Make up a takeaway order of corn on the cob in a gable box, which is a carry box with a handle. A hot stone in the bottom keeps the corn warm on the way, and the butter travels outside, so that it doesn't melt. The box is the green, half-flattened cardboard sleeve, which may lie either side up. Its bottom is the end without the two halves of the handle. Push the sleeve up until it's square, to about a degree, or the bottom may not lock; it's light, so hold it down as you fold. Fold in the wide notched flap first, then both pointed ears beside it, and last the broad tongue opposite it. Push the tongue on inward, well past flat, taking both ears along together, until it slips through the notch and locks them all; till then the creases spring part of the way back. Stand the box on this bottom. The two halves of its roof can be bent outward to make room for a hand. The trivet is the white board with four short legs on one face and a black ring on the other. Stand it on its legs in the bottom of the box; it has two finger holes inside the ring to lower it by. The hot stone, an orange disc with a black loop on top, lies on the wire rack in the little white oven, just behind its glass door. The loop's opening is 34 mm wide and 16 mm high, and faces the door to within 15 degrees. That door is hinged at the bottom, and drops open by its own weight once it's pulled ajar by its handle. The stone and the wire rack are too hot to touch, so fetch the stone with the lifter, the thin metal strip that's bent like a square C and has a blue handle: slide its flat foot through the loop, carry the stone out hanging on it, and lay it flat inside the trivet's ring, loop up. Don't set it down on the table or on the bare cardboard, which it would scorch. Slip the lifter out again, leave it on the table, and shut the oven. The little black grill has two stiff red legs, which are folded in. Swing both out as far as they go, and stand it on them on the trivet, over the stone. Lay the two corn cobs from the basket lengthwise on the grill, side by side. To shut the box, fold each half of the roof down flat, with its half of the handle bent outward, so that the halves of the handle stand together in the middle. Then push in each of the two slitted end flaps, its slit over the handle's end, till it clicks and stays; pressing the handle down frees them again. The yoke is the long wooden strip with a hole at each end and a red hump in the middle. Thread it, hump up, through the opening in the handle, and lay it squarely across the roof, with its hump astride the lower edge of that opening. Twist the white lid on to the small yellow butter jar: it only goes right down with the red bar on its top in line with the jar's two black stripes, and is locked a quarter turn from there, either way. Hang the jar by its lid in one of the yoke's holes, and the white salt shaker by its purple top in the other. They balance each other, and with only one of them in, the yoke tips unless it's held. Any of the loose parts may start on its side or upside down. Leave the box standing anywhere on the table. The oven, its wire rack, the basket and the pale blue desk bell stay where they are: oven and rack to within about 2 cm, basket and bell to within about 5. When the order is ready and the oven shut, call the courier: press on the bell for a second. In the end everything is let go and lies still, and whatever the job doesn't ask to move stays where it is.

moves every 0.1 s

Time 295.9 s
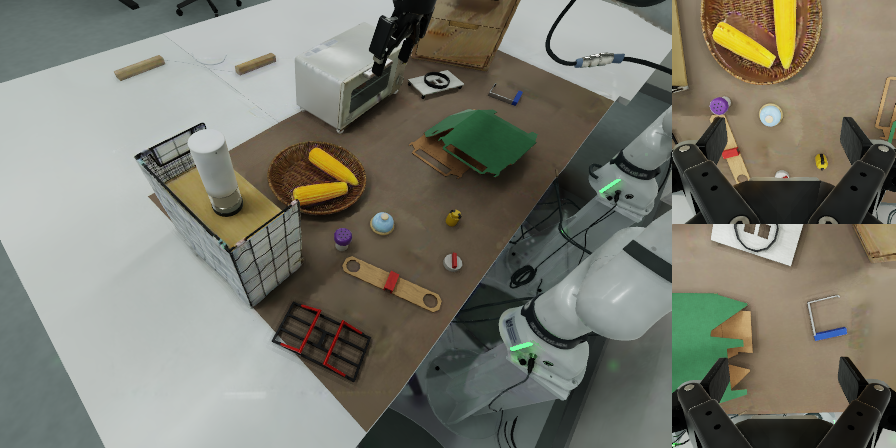C555 R651590529498600499573502569088e748551467 L530589404487599503566506574087e628550327

L511505502499508500500
L522511504498516500500
L532515505497522500500
L539516505497526500500
L542515503498527501500
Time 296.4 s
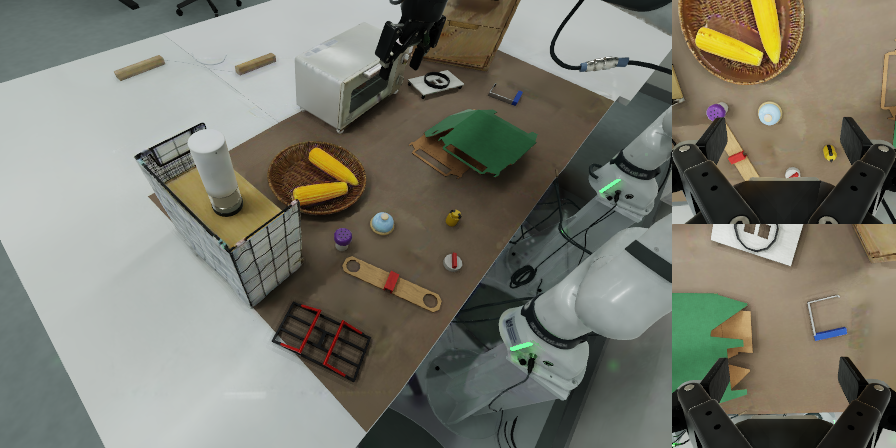C555 R651590529498600499573502569088e748551467 L537593407489599502580507559087e630550325

L542515501498528501500
L542516500498528501500
L542516499498528501500
L541517500498528501500
L541517500498528501500
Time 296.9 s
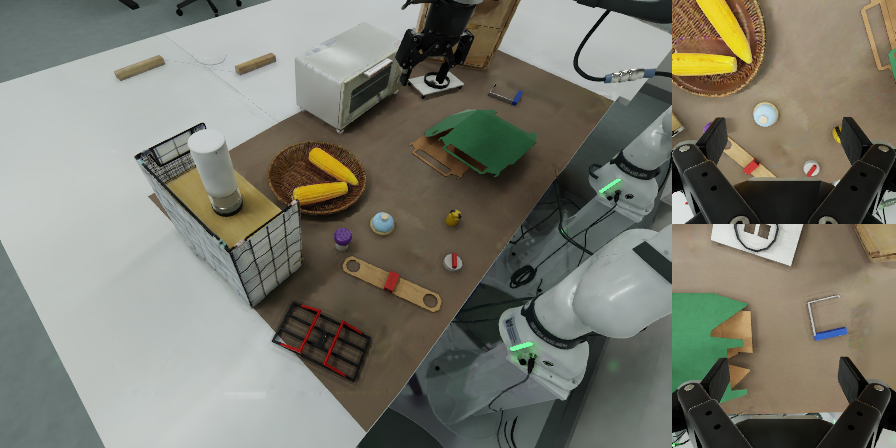C555 R651590529498600499573502569088e748551467 L551600409490600502595509528087e637548320

L541517500498528501500
L541517501498528500500
L541517501498528500500
L541517501499528500500
L541517501499528500500
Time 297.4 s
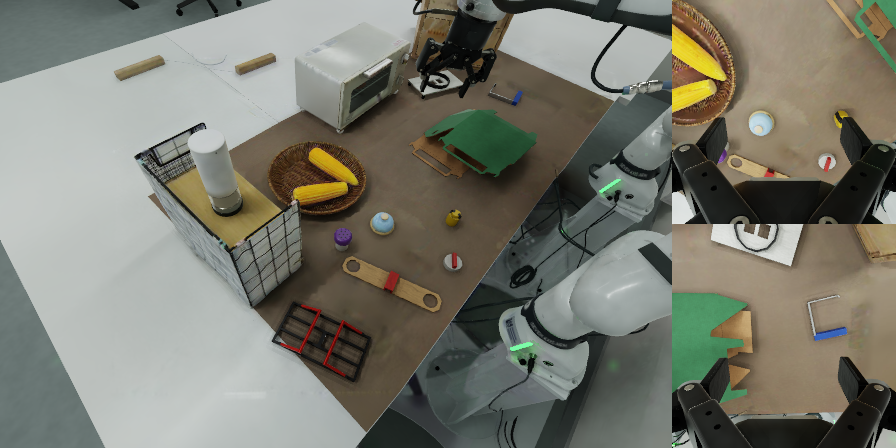C555 R651590529498600499573502569088e748551467 L564606411491600501599509494087e642548315

L541517501499528500500
L541517502499528500500
L541517502499528500500
L542517502500528499500
L542516502500528499500
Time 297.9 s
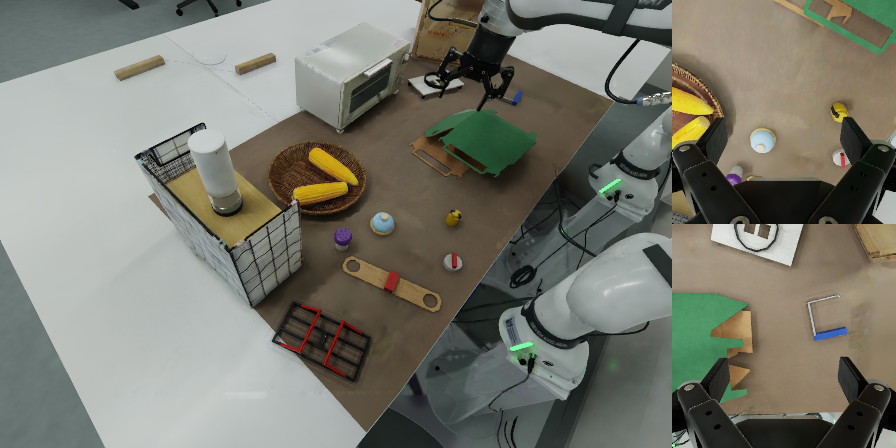C555 R651590529498600499573502569088e748551467 L578613413492600501592508461087e646548311

L542516502500527499500
L542516502500527499500
L542517503500528498500
L541517503500528498500
L541517503500528498500
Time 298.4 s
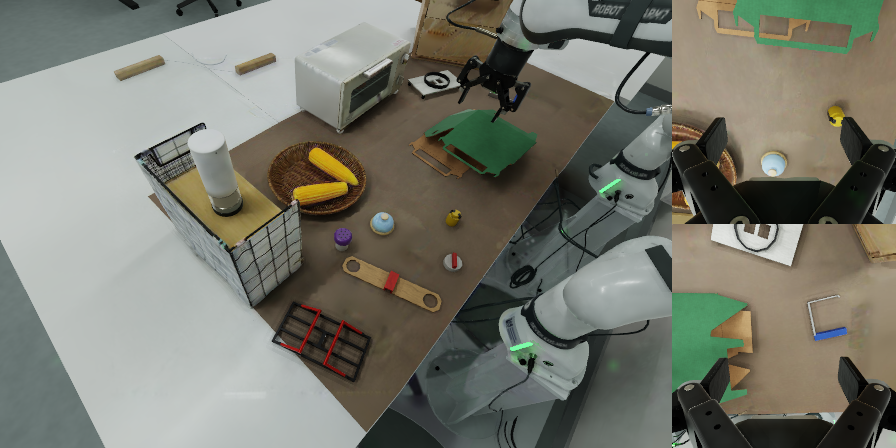C555 R651590529498600499573502569088e748551467 L592620416493600501573506432087e648548307

L541516503500528498500
L541516503500528498500
L541516502500528498500
L541516502500528498500
L541516502500528498500
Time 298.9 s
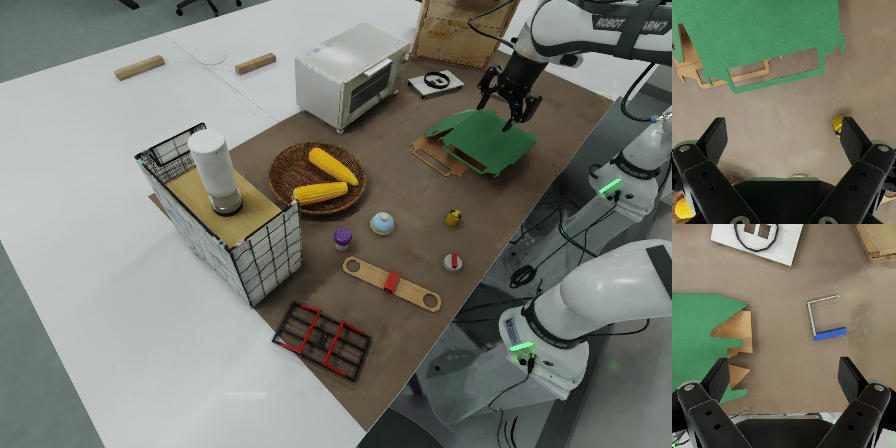C555 R651590529498600499573502569088e748551467 L605626418494600500546503411087e648549305

R492511494 L537514502500525499500
R483522489499500499500 L533512501500522499500
R475532484 L529510501501519498500
R477529487 L522506500501514498500
R477531487499501499500 L521506500501514498500
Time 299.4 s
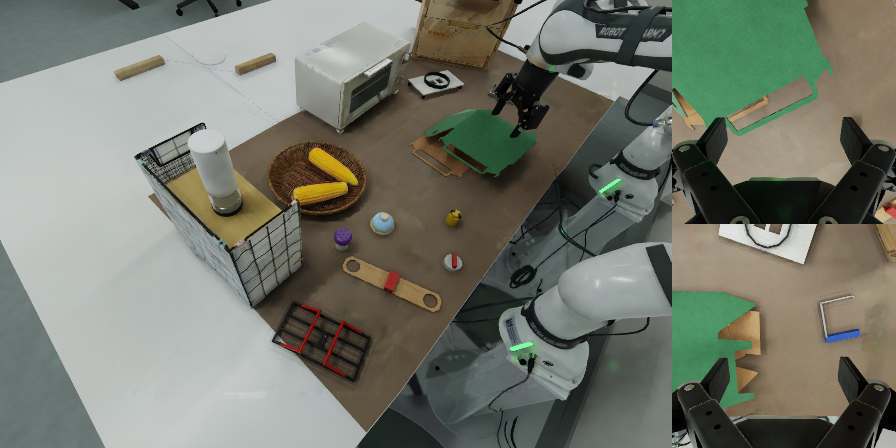C555 R645598525499600497572503569088e746552468 L615631420495600500523501403087e648549304

R478531487500501498500 L523507500501515498500
R475534485 L526508500501517498500
R480527489 L523507500501514498500
R479528489501501498500 L523507500500514499500
R479529489 L524507500500515498500
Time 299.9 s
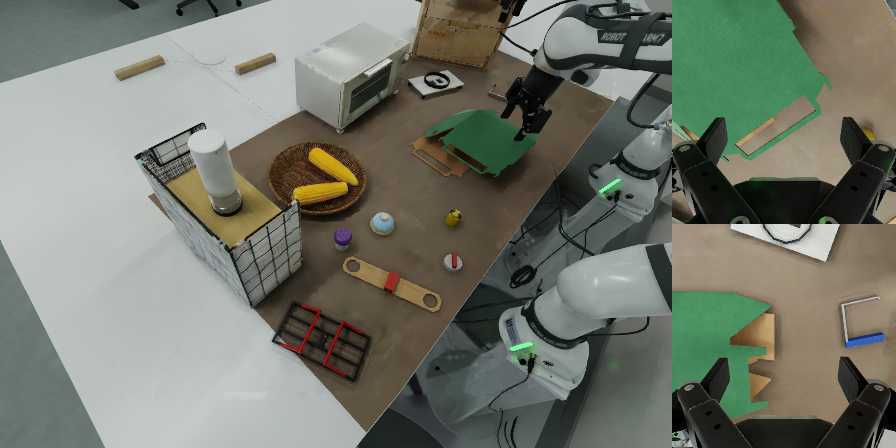C555 R636608519501600494572503569088e742554470 L621634421495600500506501400087e648549304

R475533488501501498500 L526509501500517498500
R480528491 L522507501500513498500
R479529491 L522508502500514498500
R477530490501501499500 L523509503500515498500
R475533488501501498500 L525511503500517498500
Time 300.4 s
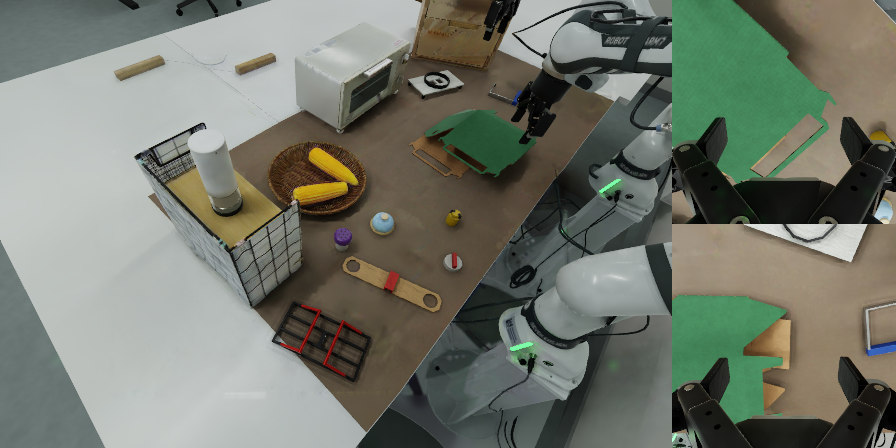C555 R628620513503600492572503569088e736557472 L628637421496600500489500401087e647549304

R479527490 L521510503500513498500
R477528490 L522510503500514498500
R475528490501501499500 L523510504500515498500
R472531489 L525511505500517498500
R476524492 L522510504500513498500
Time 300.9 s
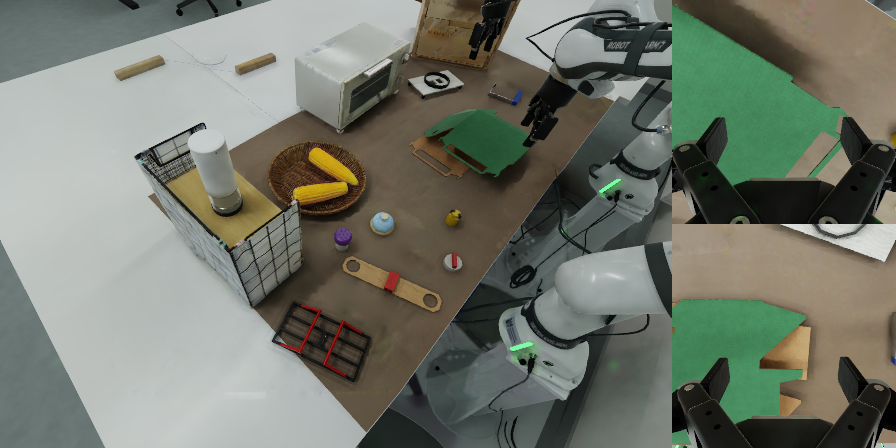C555 R621631507506599491572502569088e730561474 L635640422496600501471500404087e647549305

R474526492501501499500 L522510504499514498500
R473527491 L523511504499515498500
R469530489500501499500 L525512504499517497500
R474525492 L522510504500513497500
R472526491501501499500 L522510504500513498500
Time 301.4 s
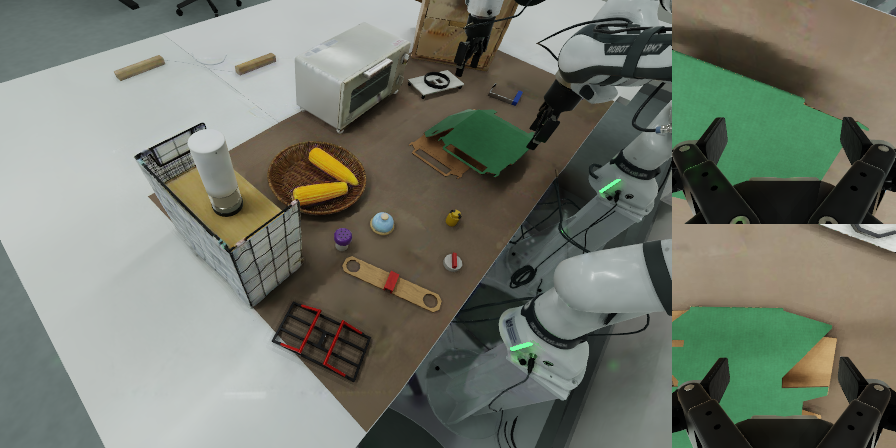C555 R613642501508599490572502569088e723566476 L642644424497600501456499410087e647548307

R471527491501501499500 L523510504500515498500
R468531489501501499500 L526511504499517498500
R473525492 L522509503499514498500
R472527491500501499500 L522510503499514498500
R471528491 L522511504500515498500
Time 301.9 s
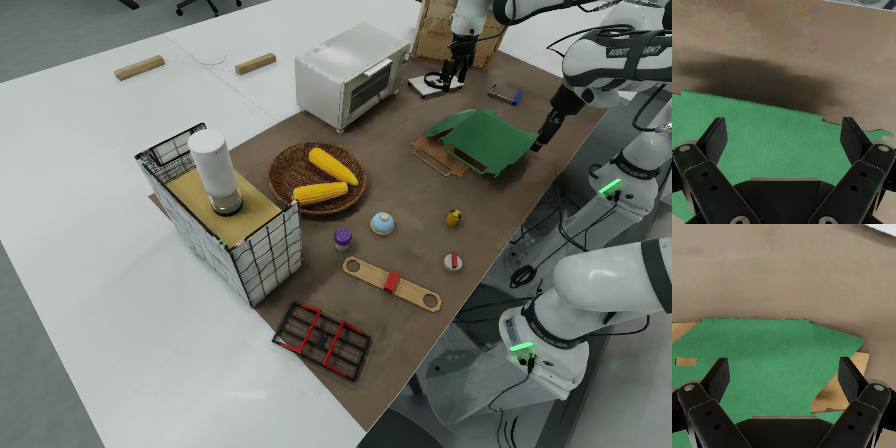C555 R605653496510599488572501569088e715574477 L649647425497600500441499419087e646548309

R470528491 L523511504500515497500
R473525493501501499500 L522510503500513498500
R478524496 L517514503499510498500
R484521500 L514516502499508498500
R489519503 L511518502500506498500
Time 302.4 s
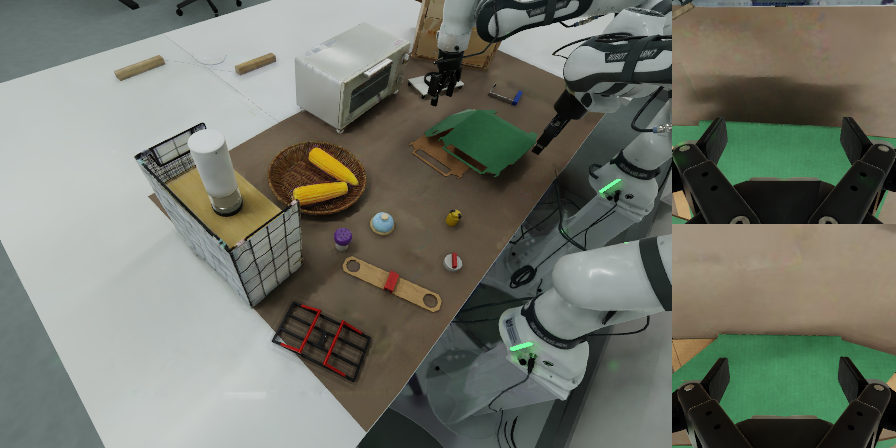C555 R598663491511598487572501569088e708582477 L654651426498600500431499427087e646548312

R491516505 L509517501500505498500
R492513505 L509514500500504498500
R493511504 L508511500500504498500
R494509504 L508510500500503498500
R494509504 L508509500500503498500
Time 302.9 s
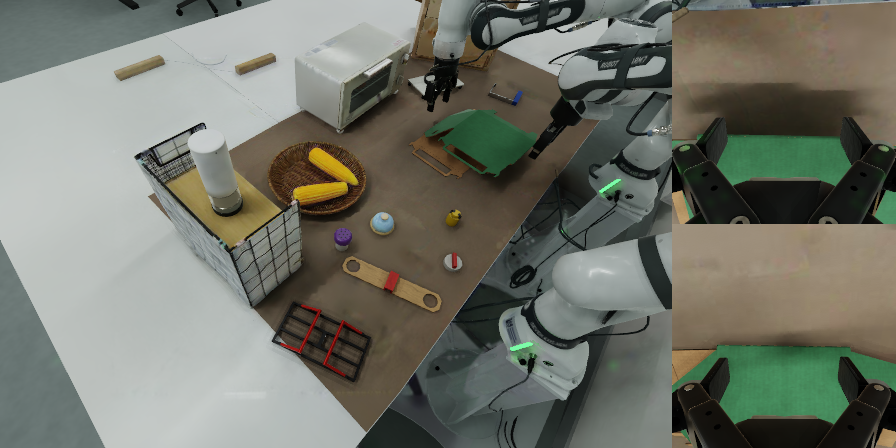C555 R597668491511598486573501569088e706585478 L655656426498600500429499430087e646548314

R494509504 L508509500500503498500
R495508505 L508508500500503498500
R496506505 L508506500
R496503505 L507504500
R496502505 L507502500
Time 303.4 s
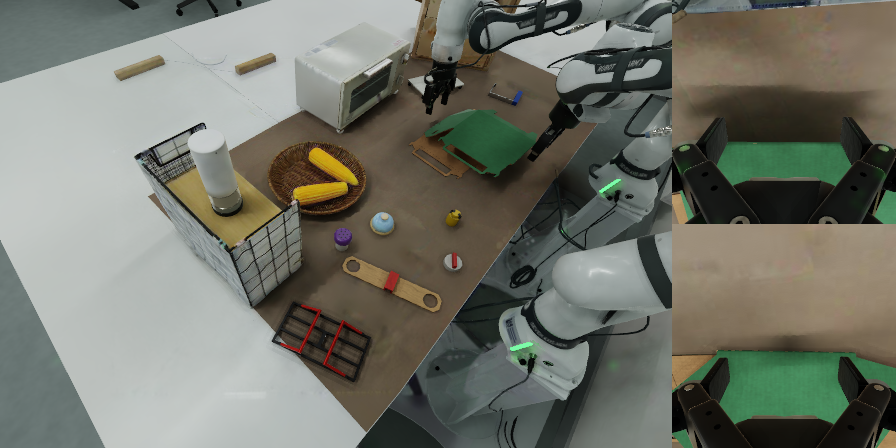C555 R596670490511598486573501569088e705586478 L655658426499600500428499431087e646548315

R497501505 L506501500
R497501506 L506501500
R497501506 L505501500
R497501506 L503501500
R497501506 L502501499
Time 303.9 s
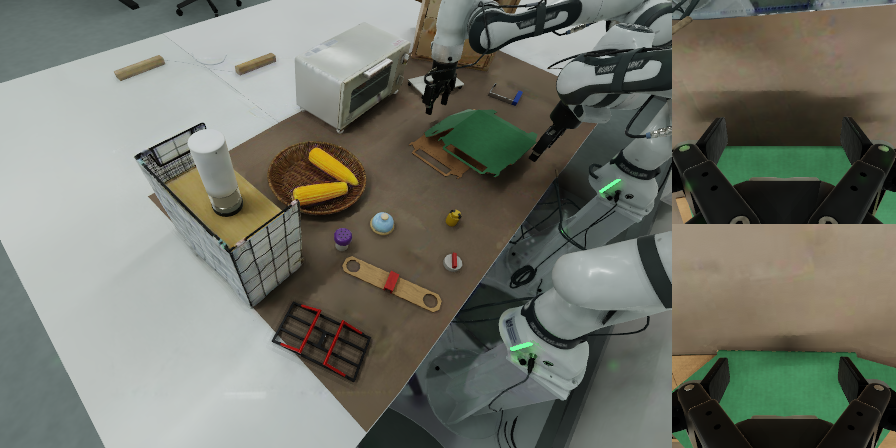C555 R596670491511598486573501569088e705586478 L657658426500600500427500432087e646548315

R497501506
R497500505
R498500503
R498500501
hold
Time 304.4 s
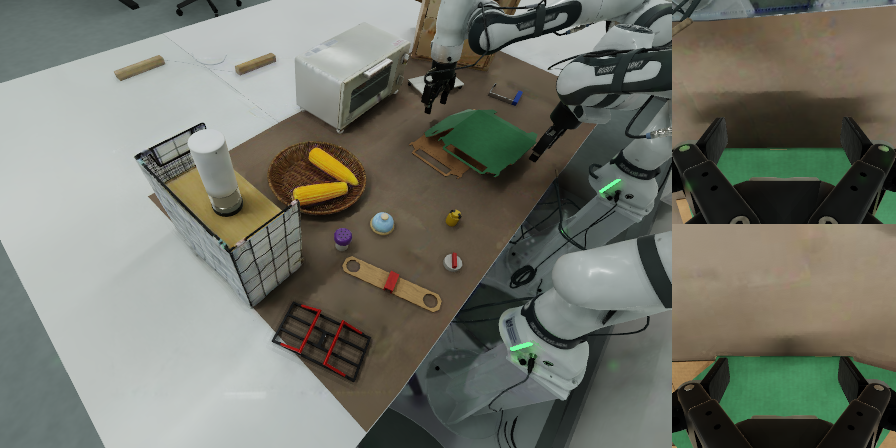C555 R595670492511599489573500568088e705586477 L657658426500600500427500432087e646548315

hold
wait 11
R504512497 L496513502
R507524494499501499500 L493526504
R509532493 L492535505
R511536492 L491539507
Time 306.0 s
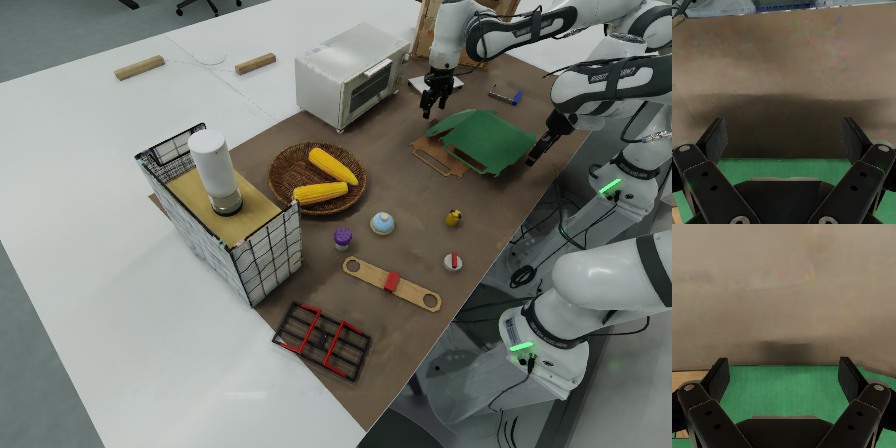C555 R595676491511599488573500568088e704587477 L657664427501600501427501432087e646548317

R510529495 L491533507
R509520496 L492525506
R509510496 L491514507
R509503495 L489507508
R510500494 L488503508
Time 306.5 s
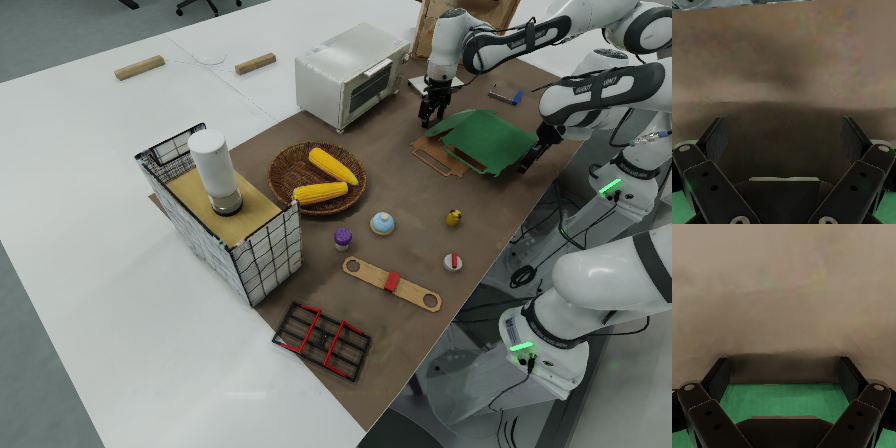C555 R596683489511599488574500568088e704588478 L656671428501600501427501431087e646549323

R512498493 L487501509
R513497493499500499500 L486498511
R514497493497501497500 L485495512499502502500
R514497493496501496500 L484493514
R515496492494501495500 L483492514498502502500
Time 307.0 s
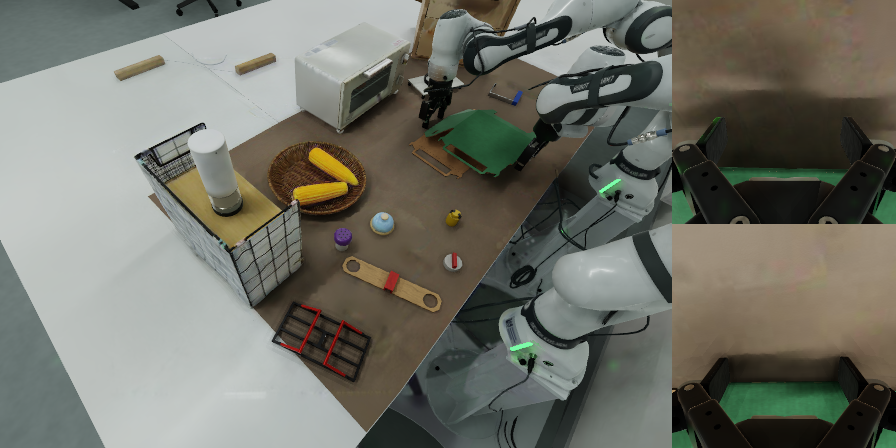C555 R597683489512599488574499568088e704588478 L654670430502600502427503432087e646549323

R515496492492501493500 L481490514498502502500
R514496491491502493500 L480489513497503502500
R512497491490502493500 L478487514497503502500
R510499490489502494500 L477486516498503502500
R510500489489502494500 L476486517498502503500
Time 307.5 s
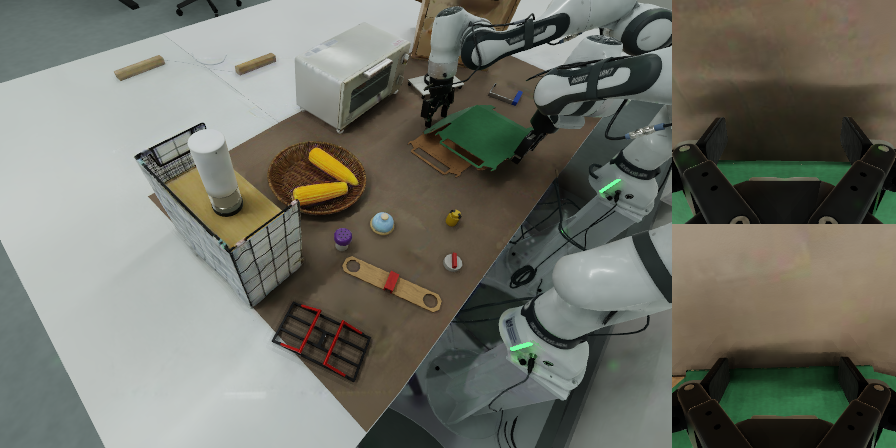C555 R600682489517597484575498566088e703590479 L650666433502600502426503433087e645549324

R510500488489502493500 L475487518498502503500
R510500487488501493500 L475487519497503503500
R510500486488501493500 L474488519497503503500
R509501485488501494500 L473489520497503503500
R508501485488501494500 L473490521498503503500
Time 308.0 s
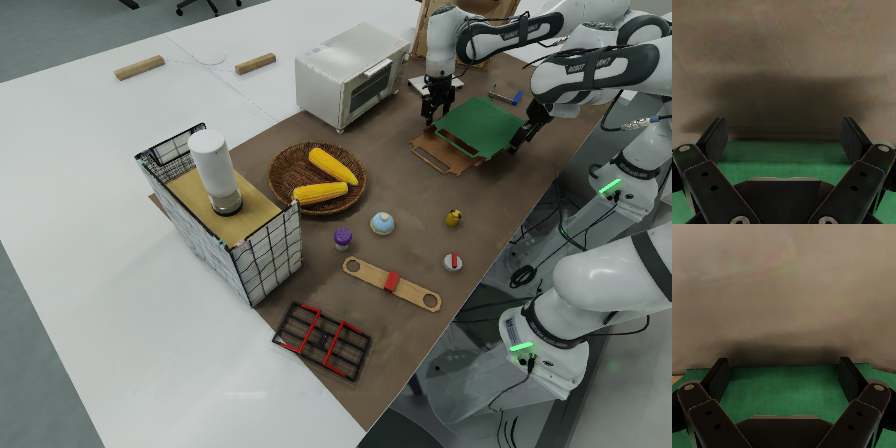C555 R602682490523595478577497564088e701594480 L646661437502600502425503434087e644549325

R508501484489501496500 L473492521498502503500
R507501484490501497500 L473494520498502503500
R507500484492500498500 L477497516497502503500
R506497485492500498500 L481499512497502503500
R506497485492500498500 L485500508497501503500
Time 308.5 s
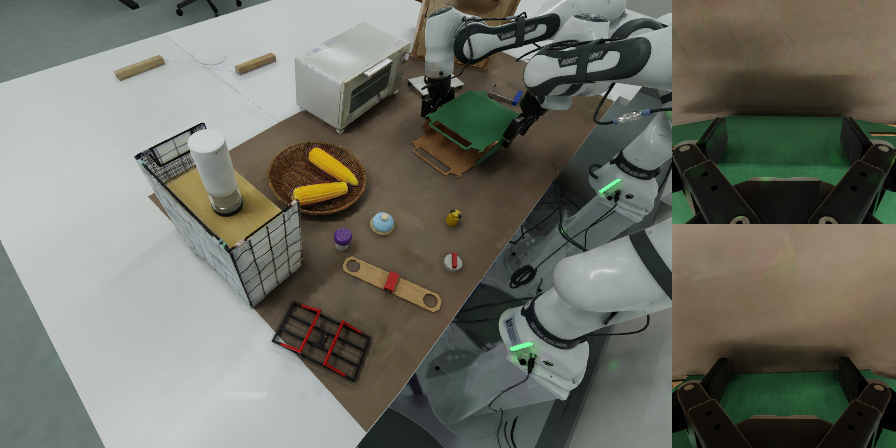C555 R602683489524594476577497564088e700596480 L642659441502600502424503435087e644549328

R506497486492500498500 L487500506497501503500
R501484493493501498500 L490494492497498501460
R497472499493501499500 L493489480497495499460
R492460506493502499500 L496484468497493496460
R491465505494502500500 L497484468498492496473
